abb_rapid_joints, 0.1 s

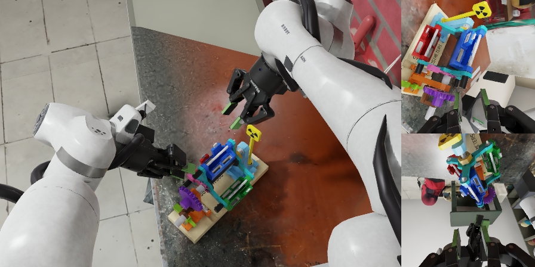R joints 10 3 -16 -111 35 99 63, 531 -146 336, -12 57 -81, -98 -20 0, 37. L joints -13 4 5 -127 -55 111 39, 467 -21 255, -19 -74 -64, -18 -62 77, 34. Camera 2 62 1208, 50 -13 -86, -25 -97 0
T_ROB_R: MoveAbsJ [9.7,2.8,-16.2,-110.9,34.6,99.2,63.5], vmax, fine, tool0;
T_ROB_R: g_MoveTo 37.0;
T_ROB_L: MoveAbsJ [-13.4,3.5,4.8,-127.1,-55.3,111.0,38.5], vmax, fine, tool0;
T_ROB_L: g_MoveTo 33.9;

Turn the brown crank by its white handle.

T_ROB_R: g_MoveTo 37.4;
T_ROB_L: MoveAbsJ [-13.5,-2.0,4.7,-135.2,-58.4,116.9,50.2], vmax, fine, tool0;
T_ROB_L: g_MoveTo 34.4;
